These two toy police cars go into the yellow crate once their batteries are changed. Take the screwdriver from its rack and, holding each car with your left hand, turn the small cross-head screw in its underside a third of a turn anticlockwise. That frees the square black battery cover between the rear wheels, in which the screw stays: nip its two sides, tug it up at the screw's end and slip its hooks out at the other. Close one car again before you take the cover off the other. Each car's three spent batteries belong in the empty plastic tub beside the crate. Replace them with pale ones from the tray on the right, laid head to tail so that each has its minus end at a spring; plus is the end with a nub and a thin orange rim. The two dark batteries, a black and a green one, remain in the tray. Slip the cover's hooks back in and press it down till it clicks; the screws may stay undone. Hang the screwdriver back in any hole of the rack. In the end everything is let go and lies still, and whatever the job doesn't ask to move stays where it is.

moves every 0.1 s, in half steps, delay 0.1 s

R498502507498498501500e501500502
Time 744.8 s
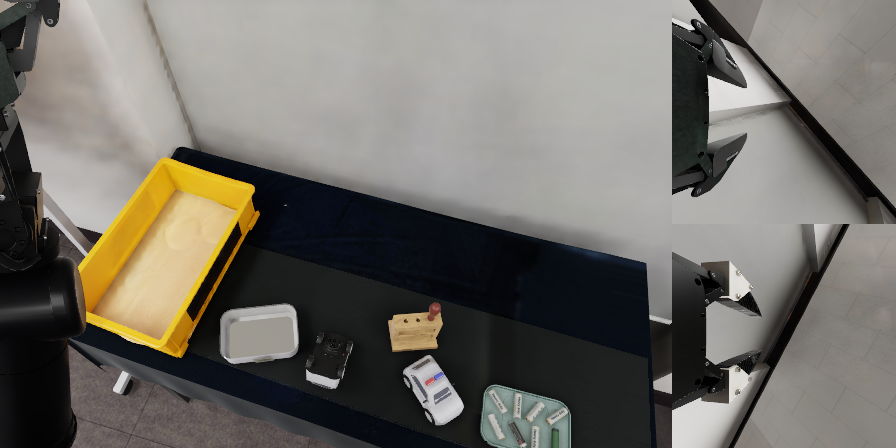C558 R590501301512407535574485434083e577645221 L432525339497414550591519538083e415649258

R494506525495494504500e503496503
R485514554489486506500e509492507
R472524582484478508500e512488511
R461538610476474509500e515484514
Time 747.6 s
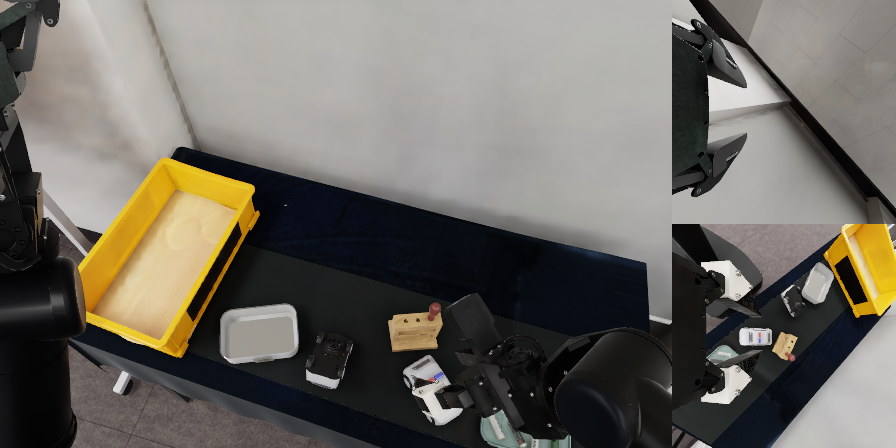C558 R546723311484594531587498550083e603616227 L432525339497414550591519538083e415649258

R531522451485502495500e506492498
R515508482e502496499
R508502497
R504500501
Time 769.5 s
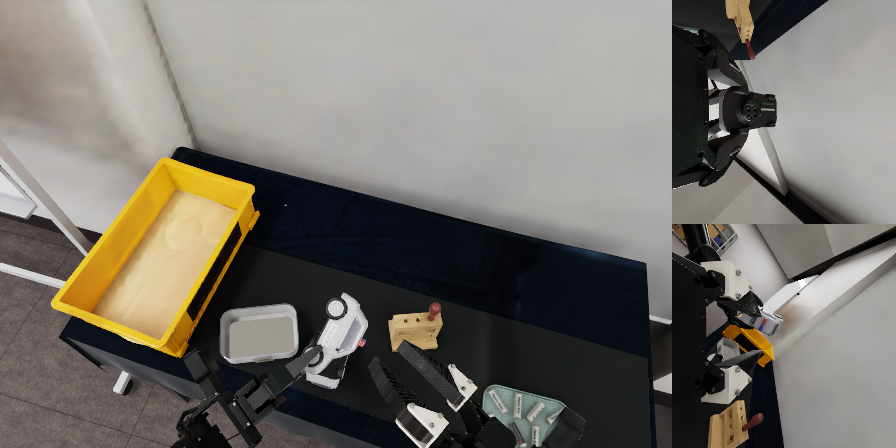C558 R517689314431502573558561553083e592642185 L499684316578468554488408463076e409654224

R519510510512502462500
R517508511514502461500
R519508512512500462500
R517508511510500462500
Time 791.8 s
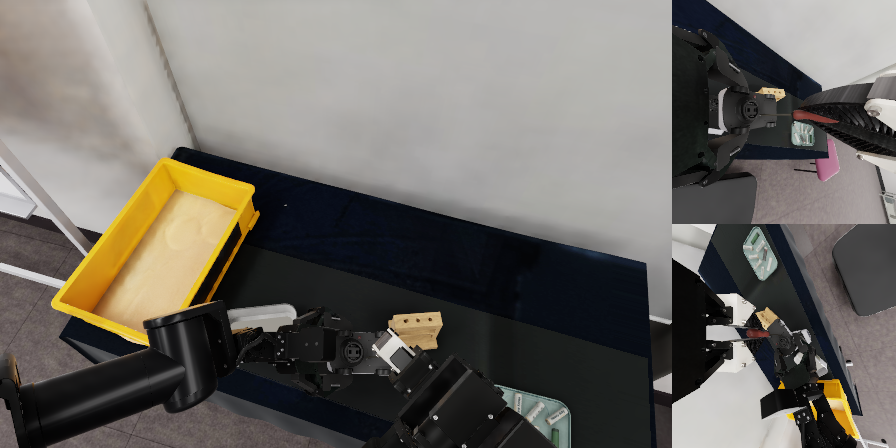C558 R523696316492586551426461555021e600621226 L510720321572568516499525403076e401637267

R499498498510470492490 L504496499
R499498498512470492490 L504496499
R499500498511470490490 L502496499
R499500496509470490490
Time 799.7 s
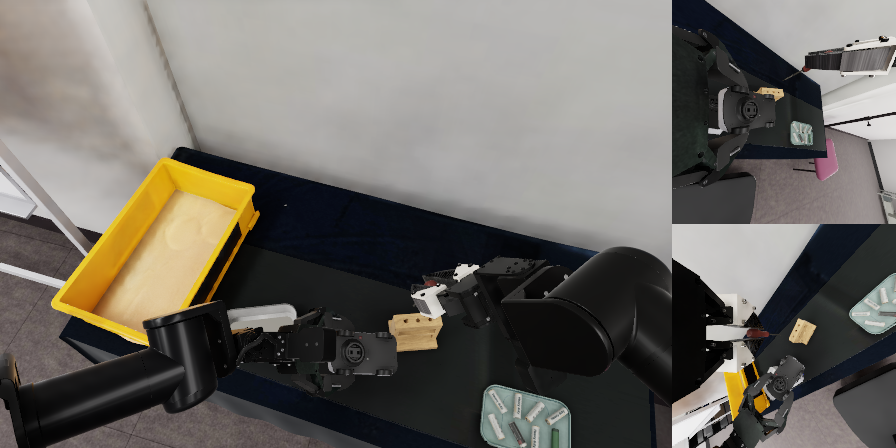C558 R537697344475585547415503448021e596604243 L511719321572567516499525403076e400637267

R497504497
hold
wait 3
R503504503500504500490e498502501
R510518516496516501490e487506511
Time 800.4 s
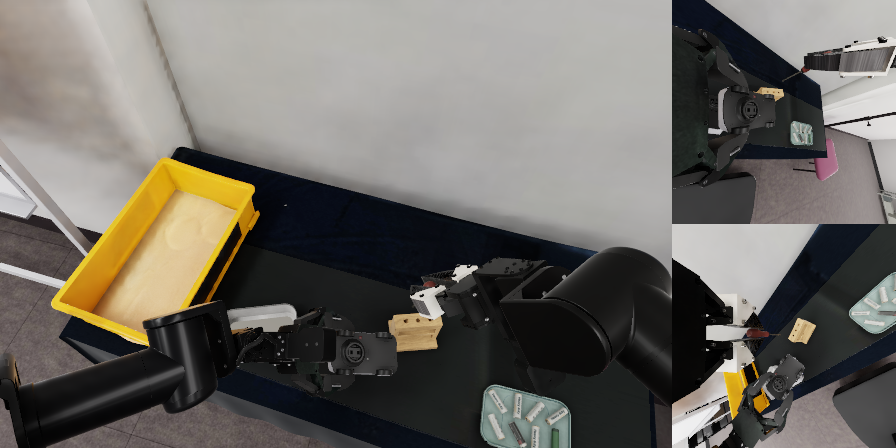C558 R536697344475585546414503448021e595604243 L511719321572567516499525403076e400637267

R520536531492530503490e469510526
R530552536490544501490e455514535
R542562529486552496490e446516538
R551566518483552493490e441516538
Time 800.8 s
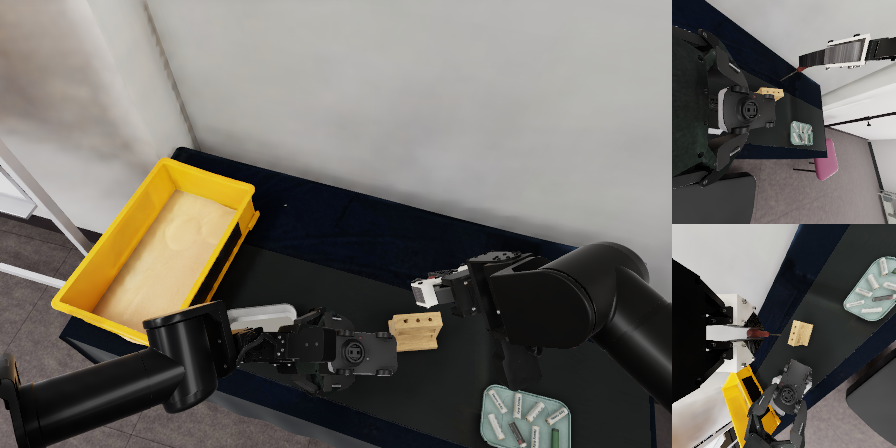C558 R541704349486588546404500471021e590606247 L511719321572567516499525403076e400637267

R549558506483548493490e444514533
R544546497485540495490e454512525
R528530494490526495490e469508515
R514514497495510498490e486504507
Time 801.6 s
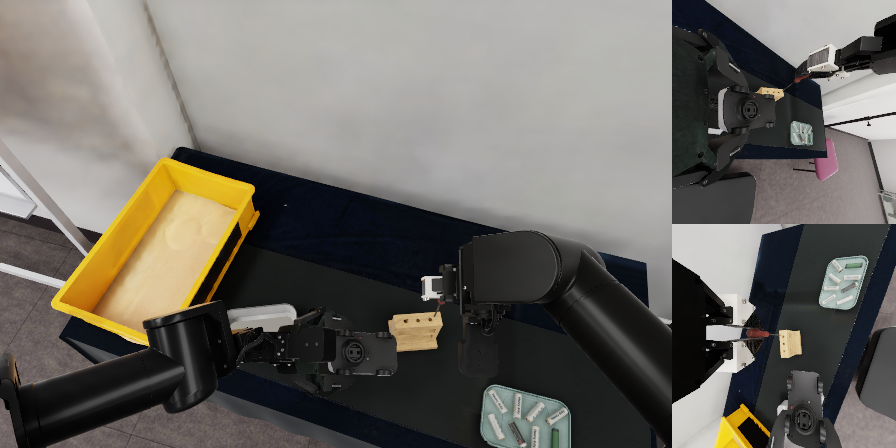C558 R551715350504593537400502504021e578609254 L511719321572567516499525403076e400637267

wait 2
R494506500
R487514498499500498490
R489518498
R495518498
R504516499
R503514497
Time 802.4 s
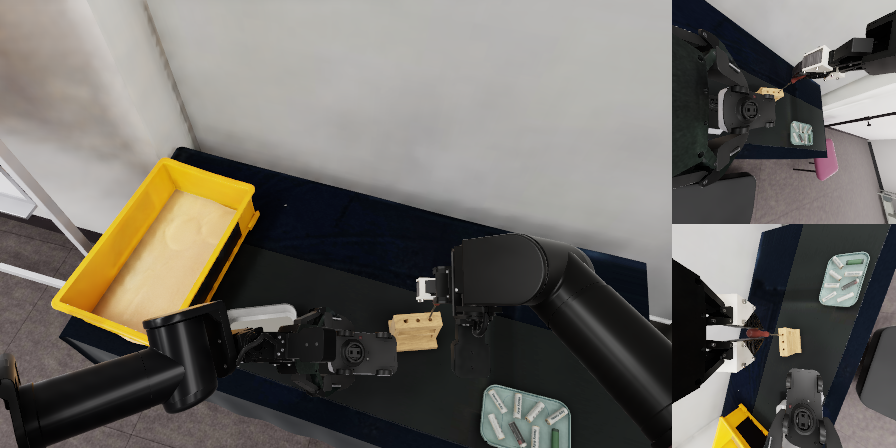C558 R549718350504593536400503503021e576610255 L511719321572567516499525403076e400637267

R501522497
R501530497
R501536496
R501536496
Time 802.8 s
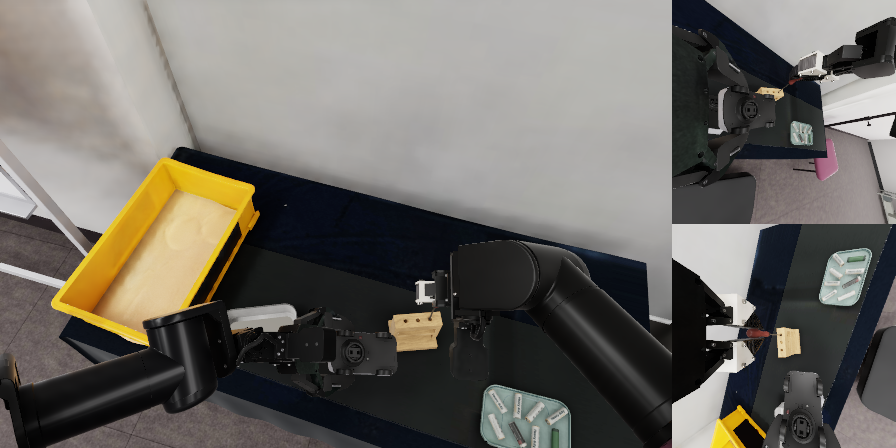C558 R549722350504593537400503503021e575611255 L511719321572567516499525403076e400637267

R501536497
R501530497
R501530496
R501530497
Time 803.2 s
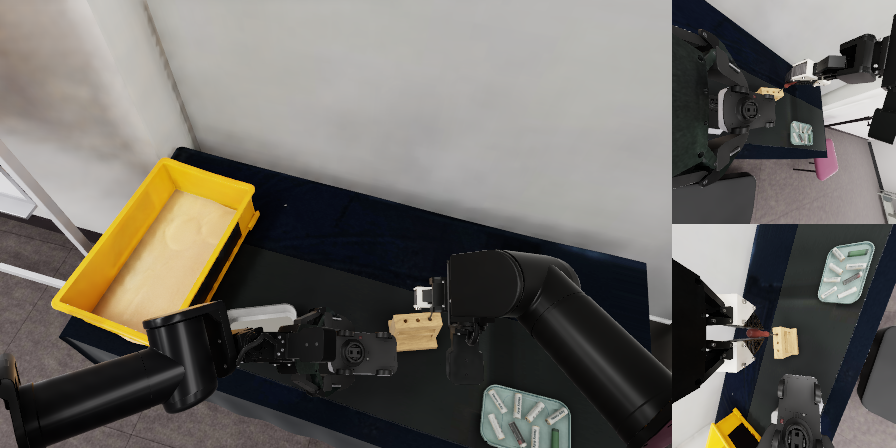C558 R549727350504593537400503504021e572613255 L511719321572567516499525403076e400637267

R501534496
R501534497
R501536496
R503530497
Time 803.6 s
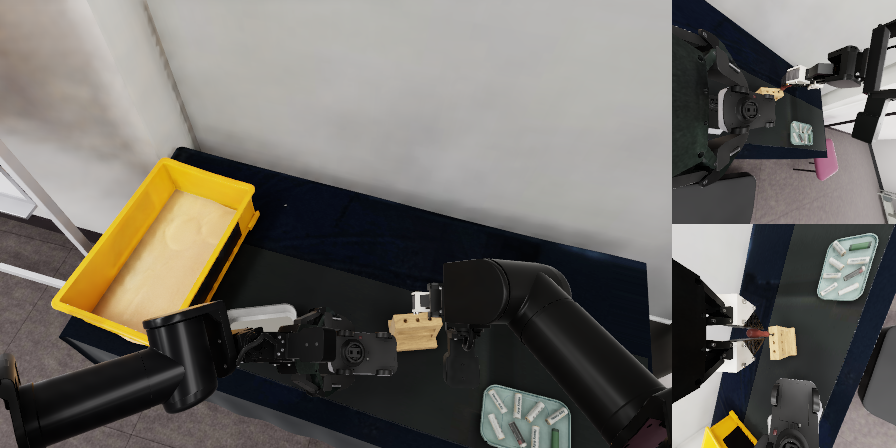C558 R549733350504593537400503503021e569615256 L511719321572567516499525403076e400637267

R502520495
R501512497
R500510500
R502510499
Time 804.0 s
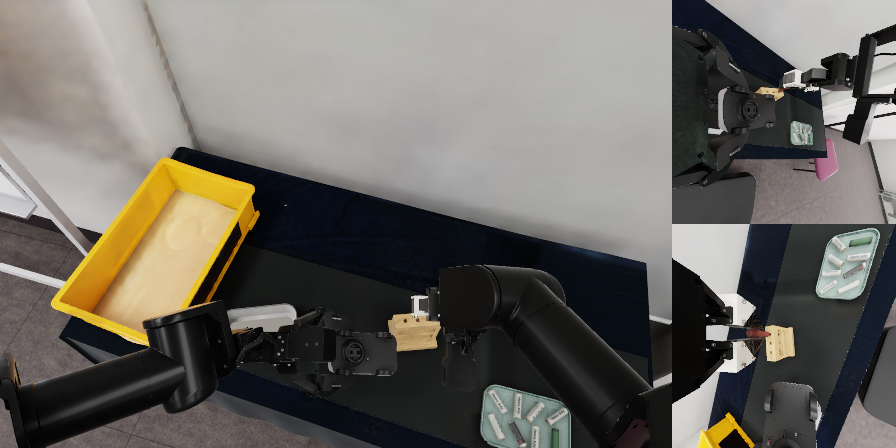C558 R549736350504593536400503504021e567617256 L511719321572567516499525403076e400637267

R502506499501500497533
R501504497501500497533
R501502496500500500529
R503502497500500500516
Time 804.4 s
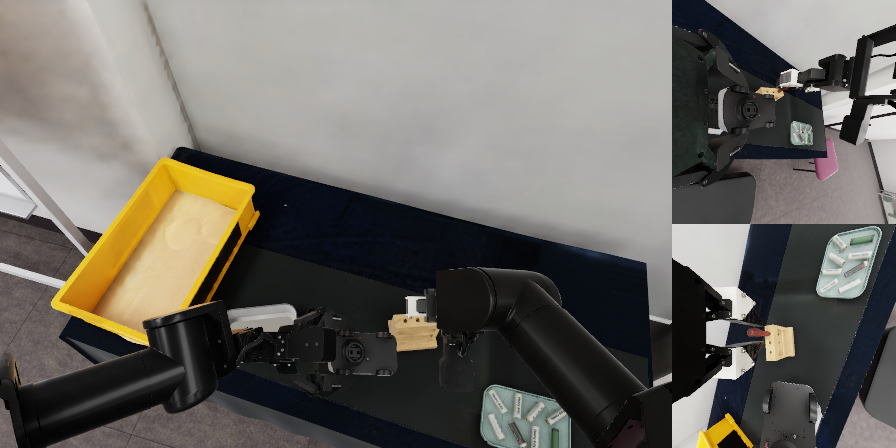C558 R548737350504593537400503503042e567617256 L511719321572567516499525403076e400637267

R504502499500502500506
hold
hold
hold
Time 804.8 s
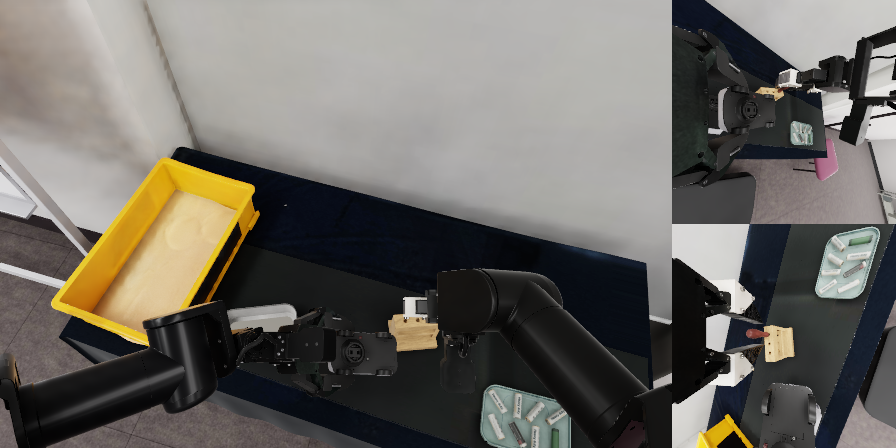C558 R549737350505593537400503504052e567617255 L511719321572567516499525403076e400637267

hold
R500488500
R500476500
R501468502
R504464505
R501464504
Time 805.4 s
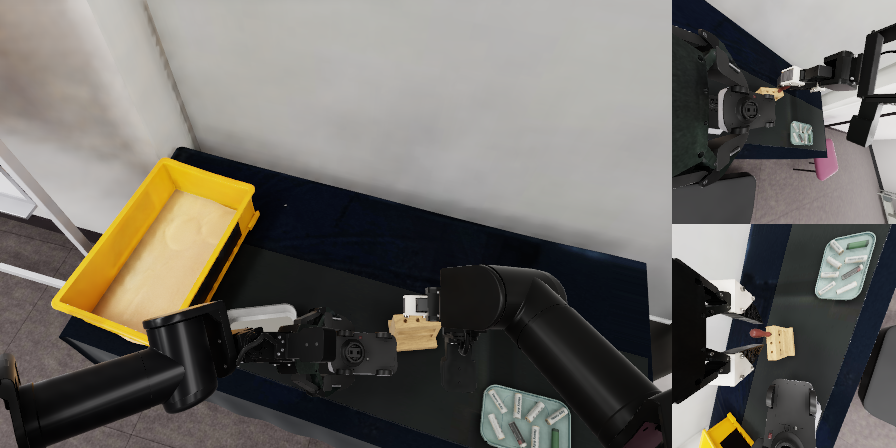C558 R549734349505593536400503504052e570616255 L511719321572567516499525403076e400637267

R504470505
R501472504
R503470503
R501466504
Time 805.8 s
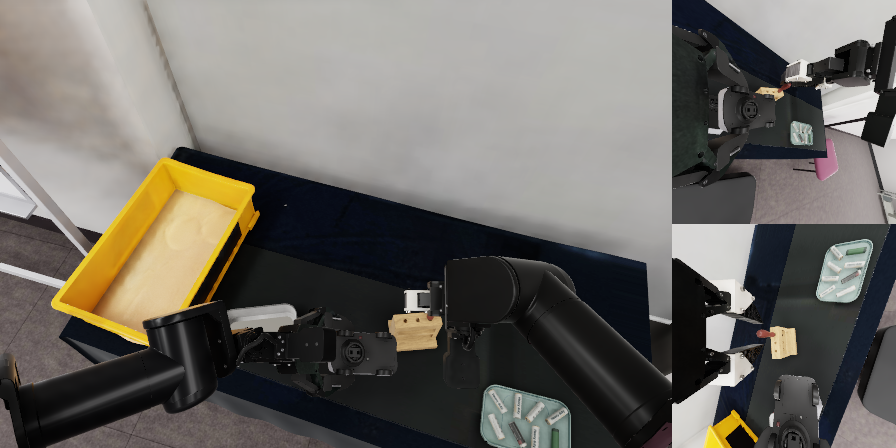C558 R549728349505593536400503504052e573614255 L511719321572567516499525403076e400637267

R504464505
R503464503
R503470503
R501482504
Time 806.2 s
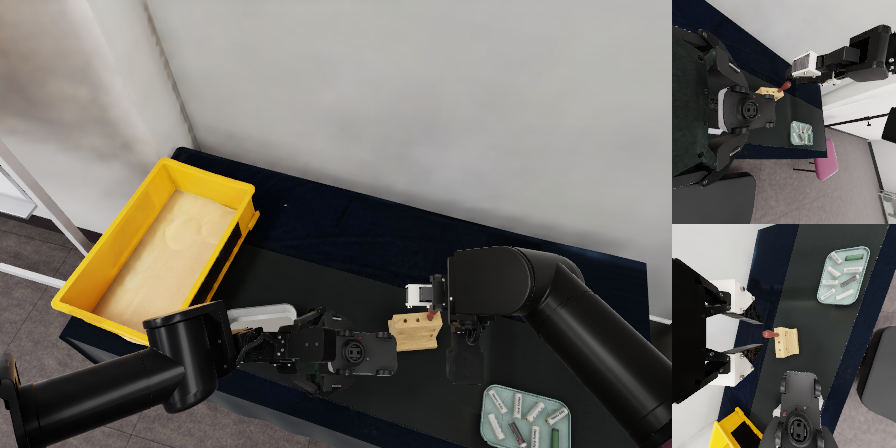C558 R549722349505593537400503504052e575612254 L511719321572567516499525403076e400637267

R503494503
R503498501
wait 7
R494498500501502502500e504500499
R475494502504508511500e512506492
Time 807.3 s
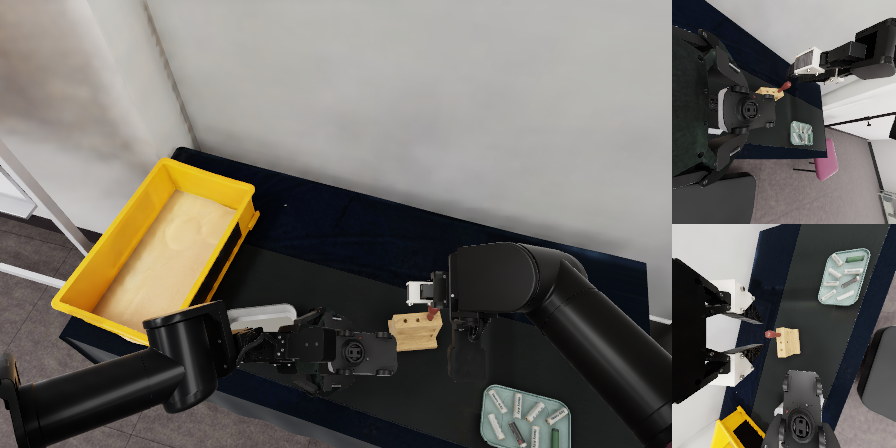C558 R549721350504593537400503505052e576612254 L511719321572567516499525403076e400637267

R455486503507518521500e525516481
R442480497507528531500e534526469
R438474488505536537500e541530460
R449468476501544540500e545530452
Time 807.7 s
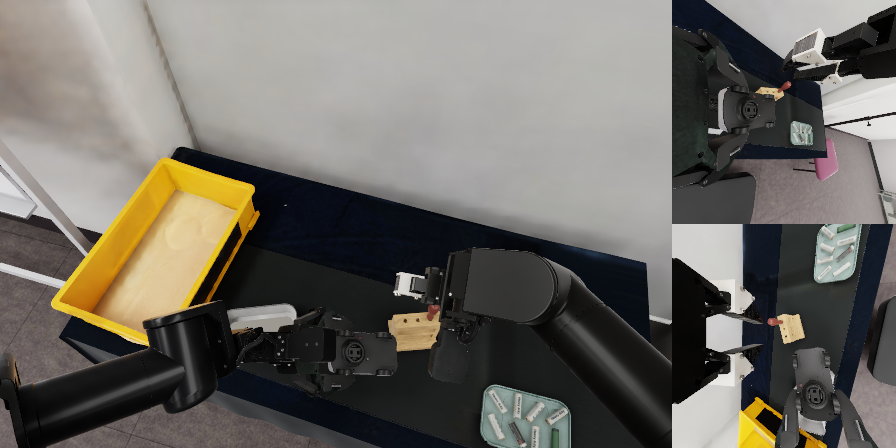C558 R540716351495591541403486520052e581614250 L511719321572567516499525403076e400637267

R463468462495546540500e547530447
R477472447487546536500e544528446
R487476439484544531500e539522448
R490482438484536527500e534518452
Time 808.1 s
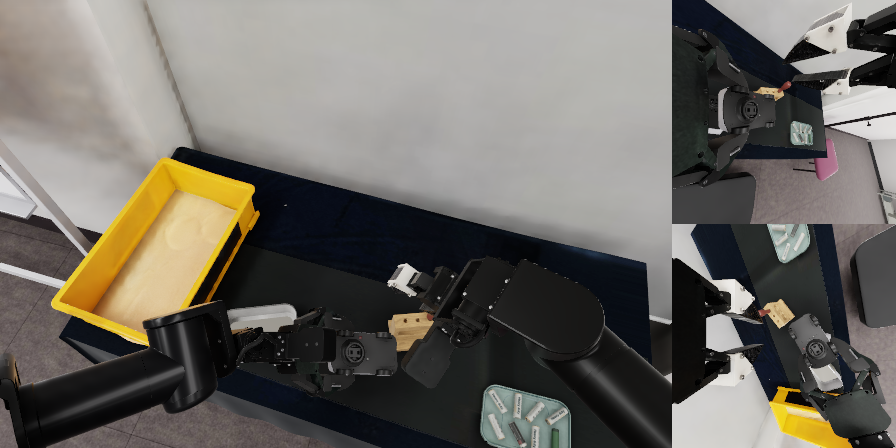C558 R534709344485590540422464551052e589619241 L511719321572567516499525403076e400637267

R495490444486526520500e526514461
R499496460489516512500e517508475
R497500480496506506500e507504489
R497502492
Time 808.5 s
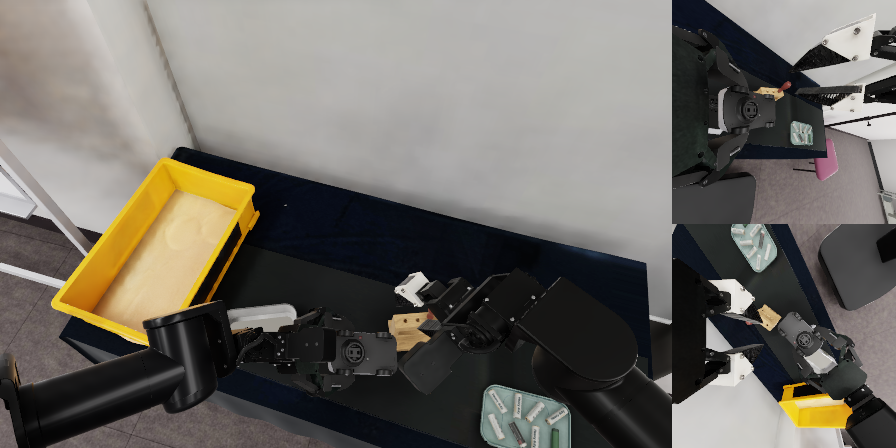C558 R533707335480591536436461566052e594621234 L511719321572567516499525403076e400637267

R499502496
hold
hold
R495500498
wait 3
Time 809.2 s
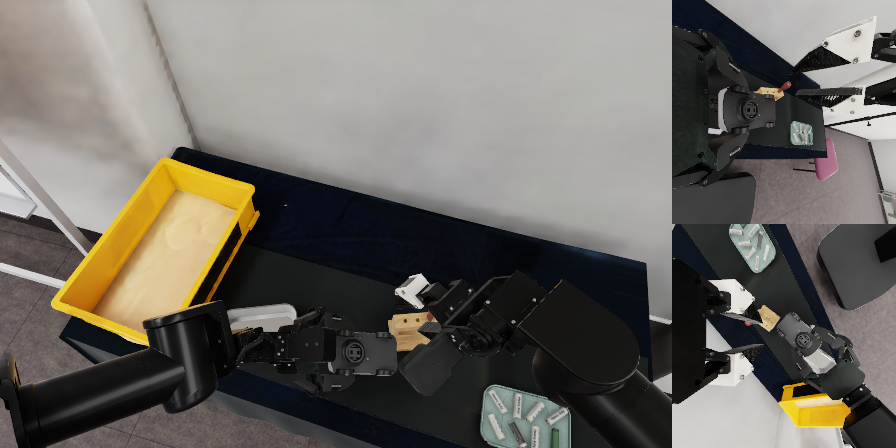C558 R533707335480591535436460566052e594622234 L511719321572567516499525403076e400637267

hold
R496500499498504501500e496502501
R486500496496510508500e496508499
R470500494493518517500e494516494
R462504488491528522500e492522488
R457508481486534526500e488528485
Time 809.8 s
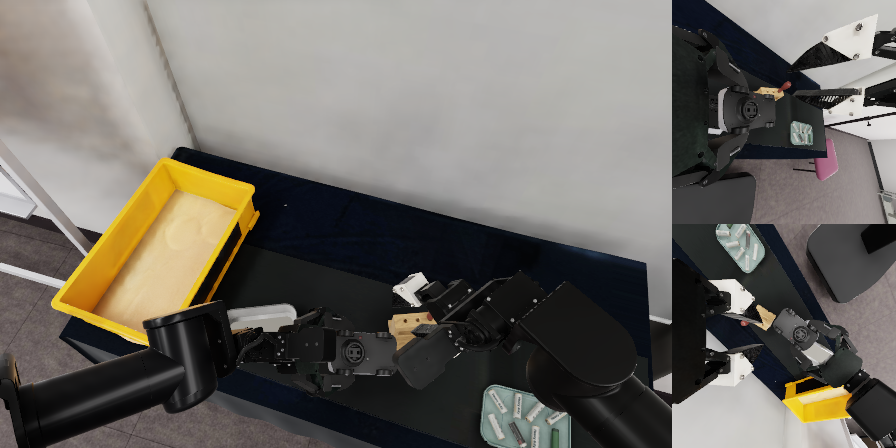C558 R530707334477591534447458574052e594623233 L511719321572567516499525403076e400637267

R453514470482538528500e488532483
R459518462478540527500e486534479
R460522453475538526500e486532479
R465522449476536523500e488530479
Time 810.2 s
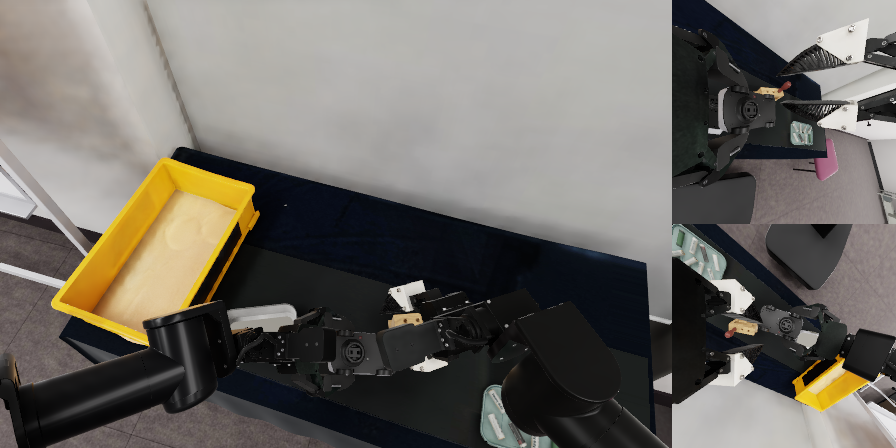C558 R522709328469590530478462590052e591629230 L511719321572567516499525403076e400637267

R472522451477530519500e491526480
R476518457482522515500e492520484
R486512473488512508500e494512489
R494504489495504504500e498506494
